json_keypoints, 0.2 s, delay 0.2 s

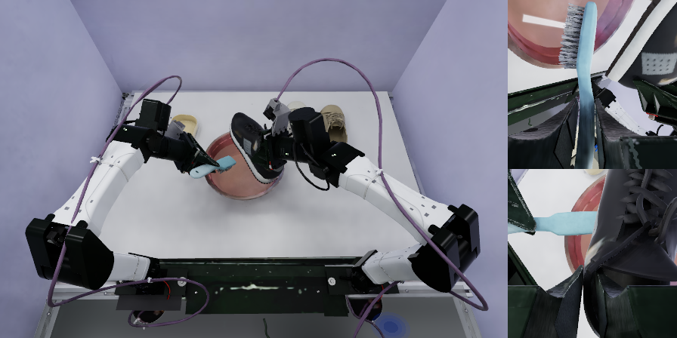R 290 3 229, 46 75 -48, 65 -65 -39, 11. L 271 124 213, 25 -65 -72, 45 -58 68, 17. Camera -111 12 849, 50 0 -86, 0 -100 0
{"right": {"points": [235.1, -87.2, 285.9, 280.3, 12.7, 234.7, 300.5, -7.5, 222.7]}, "left": {"points": [240.9, 201.4, 299.0, 279.3, 113.0, 225.3, 262.9, 134.2, 200.4]}}

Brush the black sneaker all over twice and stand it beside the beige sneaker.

{"right": {"points": [258.5, -96.4, 271.8, 291.5, 13.8, 236.0, 308.2, 4.8, 229.5]}, "left": {"points": [207.6, 197.9, 390.9, 262.8, 98.8, 350.7, 258.3, 105.6, 332.5]}}
